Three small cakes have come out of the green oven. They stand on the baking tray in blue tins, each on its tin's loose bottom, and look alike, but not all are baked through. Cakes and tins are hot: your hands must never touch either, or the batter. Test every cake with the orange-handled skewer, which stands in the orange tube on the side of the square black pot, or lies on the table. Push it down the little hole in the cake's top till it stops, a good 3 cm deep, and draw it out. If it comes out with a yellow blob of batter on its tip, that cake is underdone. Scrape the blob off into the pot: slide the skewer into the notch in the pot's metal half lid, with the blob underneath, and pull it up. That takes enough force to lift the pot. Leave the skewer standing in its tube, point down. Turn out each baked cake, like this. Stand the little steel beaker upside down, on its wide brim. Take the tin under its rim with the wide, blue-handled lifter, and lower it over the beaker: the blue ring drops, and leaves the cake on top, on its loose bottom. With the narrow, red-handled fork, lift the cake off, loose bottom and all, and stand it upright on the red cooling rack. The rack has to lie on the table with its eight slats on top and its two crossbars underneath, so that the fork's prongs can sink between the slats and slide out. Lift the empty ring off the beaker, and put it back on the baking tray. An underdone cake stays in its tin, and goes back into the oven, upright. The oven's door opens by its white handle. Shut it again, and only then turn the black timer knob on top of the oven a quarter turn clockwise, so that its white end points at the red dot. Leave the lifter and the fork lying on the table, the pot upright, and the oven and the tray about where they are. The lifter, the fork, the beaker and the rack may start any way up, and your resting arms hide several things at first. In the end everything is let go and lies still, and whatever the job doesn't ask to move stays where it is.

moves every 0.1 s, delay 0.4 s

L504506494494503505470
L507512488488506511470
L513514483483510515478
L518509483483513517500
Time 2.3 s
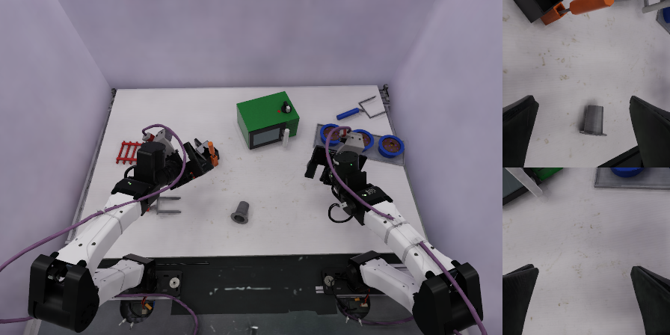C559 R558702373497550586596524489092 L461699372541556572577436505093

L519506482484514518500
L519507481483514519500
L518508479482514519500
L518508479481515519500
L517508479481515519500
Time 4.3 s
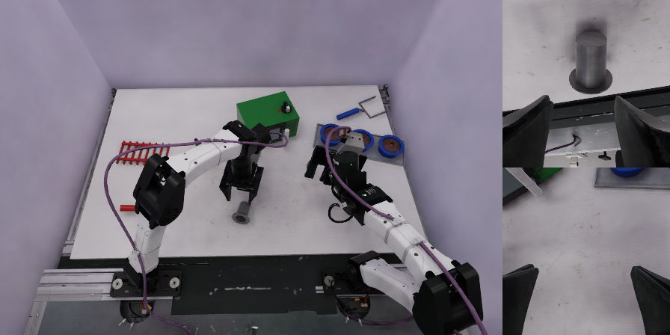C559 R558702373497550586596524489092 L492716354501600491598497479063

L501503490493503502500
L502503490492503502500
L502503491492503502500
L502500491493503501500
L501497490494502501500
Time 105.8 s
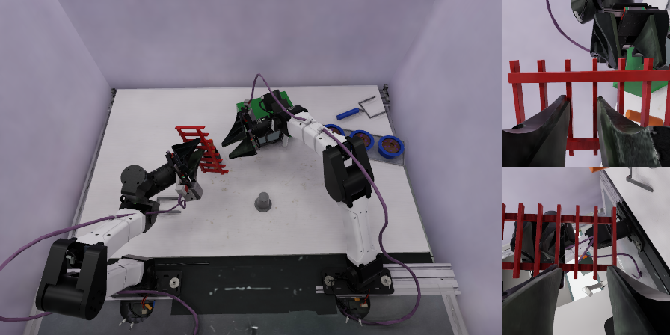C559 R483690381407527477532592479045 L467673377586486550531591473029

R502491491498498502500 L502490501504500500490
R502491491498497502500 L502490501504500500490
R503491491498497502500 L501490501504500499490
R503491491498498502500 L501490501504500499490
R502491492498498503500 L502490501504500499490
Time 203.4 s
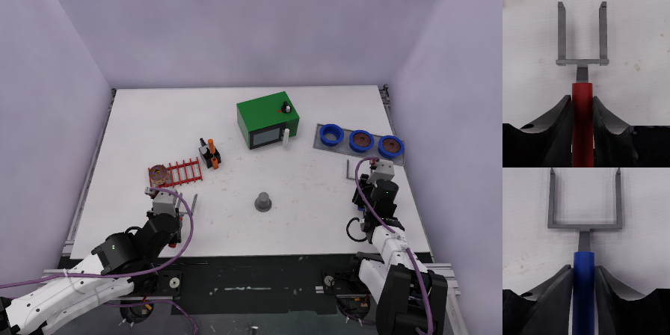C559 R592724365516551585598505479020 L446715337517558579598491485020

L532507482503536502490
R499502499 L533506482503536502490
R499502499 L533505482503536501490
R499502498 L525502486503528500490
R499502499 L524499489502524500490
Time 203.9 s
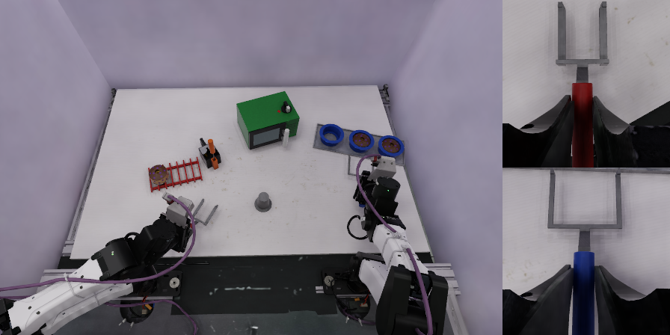C559 R593721367516548586598505479020 L456718333543557570588494452020

R499502499 L523497491502521500490
R499502498 L521497493501518500490
R499502498 L518494495501514499490
R499503498 L516491498502510498490
R499503498 L515488499502508497490
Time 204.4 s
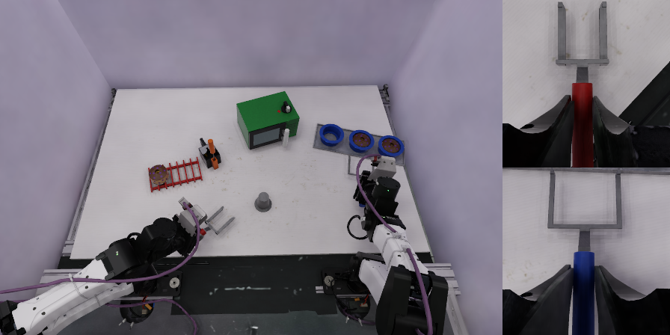C559 R593721367516548586598505479020 L464720330560556557570497429020

R499503498 L514487500501507497490
R499503498 L515485500501507497490
R499503498 L515483500502507497490
R499503498 L513482500502507497490
R499503498 L512481499503506496490
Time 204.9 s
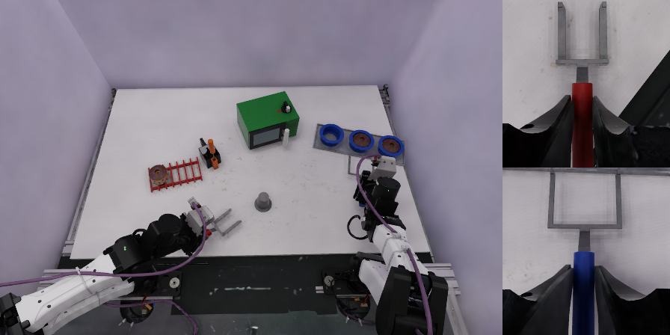C559 R593721367517548586598505479020 L467721330564557552564498423020

R499503498 L510483498502506496490
R499503498 L509485497502506496490
R499503499 L509486497502506497490
R499503499 L509486497502506497490
R499502499 L508487497501506497490
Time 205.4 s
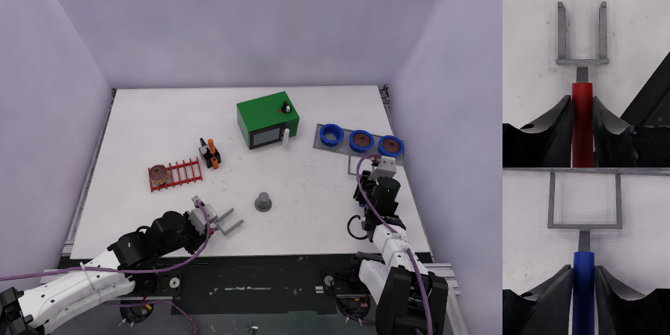C559 R593721367517548586598505479020 L469720331564558551563498423020

R499502499 L508486497501506497490
R499502499 L508486497501506497490
R499502500 L508487497501506497490
L508486497502505497490
L508486497502505497490
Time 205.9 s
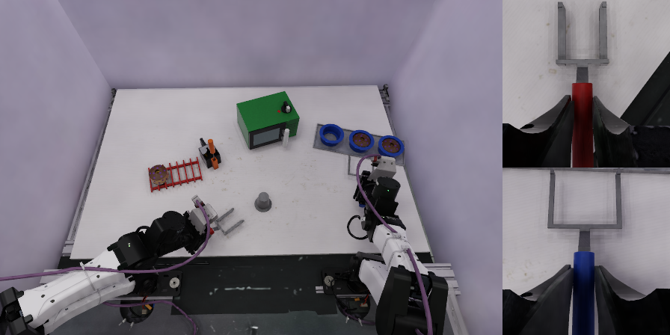C559 R593721367516548586598505479020 L469720331564558551563497423020

L508486497502505497490
L508487497501505498490
L507487497501505498490
L508487497501505498490
L508486498502505497490
L508486497502505497490
L508486497502505497490
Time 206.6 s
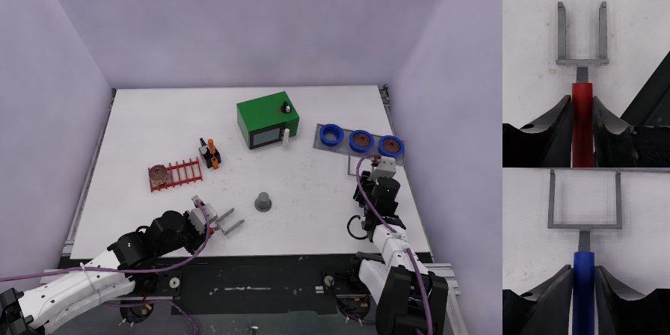C559 R593722367516549586598505479020 L469720331564557550563497422020

L508487497502505497490
L507487497502505498490
L507487497501505498490
L507488497501505498490
L507488497501505498490
L508487497502505497490
L508486497502505497490
L508487497502505497490
L507488497501505498490
L507488497501505498490
L507488497501505498490
L507487497502505497490
R501499503 L508487497502505497490
R501499506 L507488497501505498490
R502499508 L506491497501504499490
R502498509 L506491497501504498490
R502496507 L505492496501504498490
R501494506503500499490 L505493496501504498490
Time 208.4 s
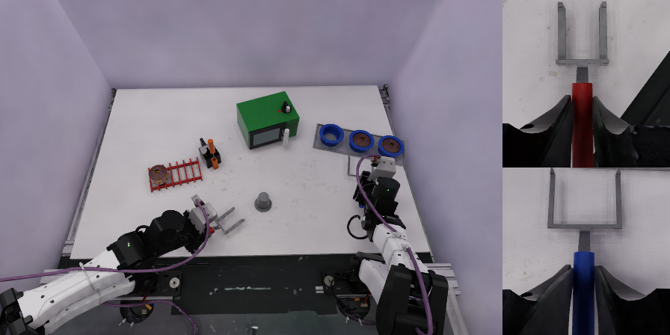C559 R593722367516550585598505479020 L469719331565557551563497422020

R501494504503500499490 L505494496500504499490
R501494504503500499490 L505494496500504499490
R501495503503500499490 L505494496500504499490
R501495503 L505493496500504499490
R501495503 L505493496500504499490
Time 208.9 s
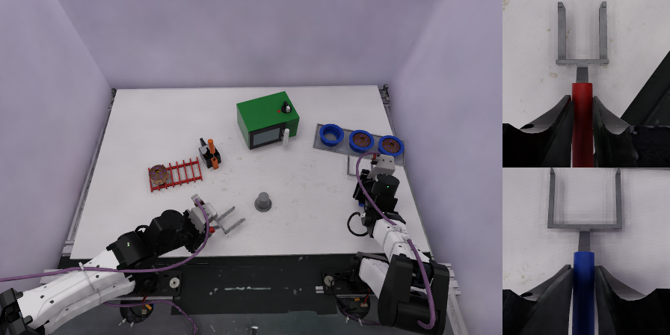C559 R593723369516551584598505479020 L470718331565556551563497422020

R501496503 L505493496501504499490
R501496503 L505492496501504498490
R500496502 L505493496501504498490
R500497502 L505494496500504499490
R500497502 L505494496500504499490
R501497502 L505494496500504499490
R501497502 L505493496501504499490
R501497502 L505493496501504499490
R501497502 L505493496500504499490
R501497502 L505494497500504499490
R501497502 L505493497500504499490
L505492497501504498490
L505492496501504498490
L505492496501504498490
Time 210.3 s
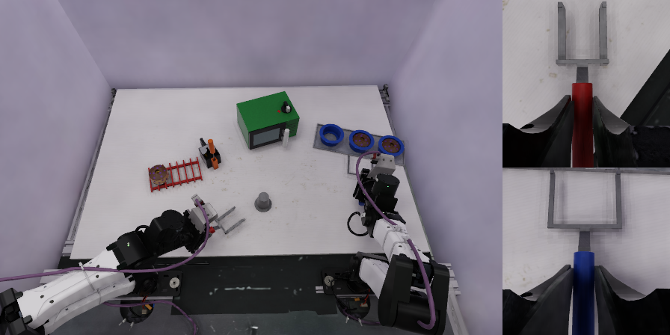C559 R593722369516550585598505479020 L470718331565556551563497422020

L505494497500504499490
R502499507501500500490 L504494496500504499490
R503498514502500500490 L505494497500504499490
R504498520 L505493496501504498490
R505496522 L505494496500504499490
R505494525 L505493496501504499490
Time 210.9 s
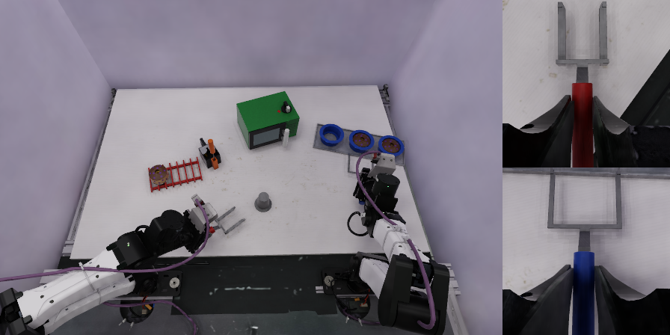C559 R593722370516549586598505479020 L470718331565556551563497422020

R505494526 L504494497500504499490
R505495526 L505493497500504499490
R505496526501500500490 L505493497500504499490
R505496526 L505493496500504499490
R505497526 L505492496501504498490
